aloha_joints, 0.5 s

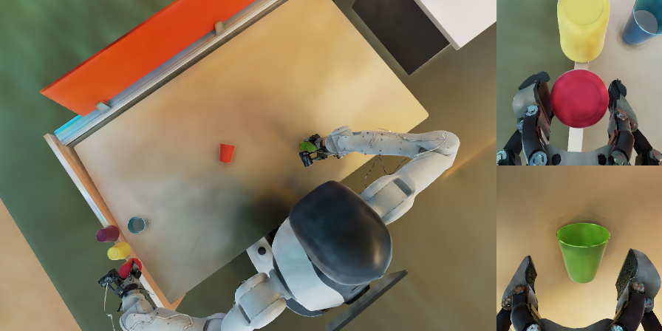R joints -95 -10 66 -125 -58 -27 42, 271 -278 86, 21 26 -94, 97 -19 17, 100. L joints 102 -47 -130 -71 46 -38 -40, 332 688 136, 70 6 -71, 9 -100 1, 66. Camera 252 102 1454, 10 -7 -99, -60 -80 0
[1.784, -0.825, -2.271, -1.242, 0.797, -0.662, -0.705, 0.55, -1.661, -0.167, 1.153, -2.185, -1.011, -0.469, 0.734, 0.83]

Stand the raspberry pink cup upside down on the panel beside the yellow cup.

[1.784, -0.814, -2.246, -1.222, 0.797, -0.656, -0.674, 0.26, -1.575, -0.406, 1.052, -1.998, -1.195, -0.573, 0.718, 0.81]
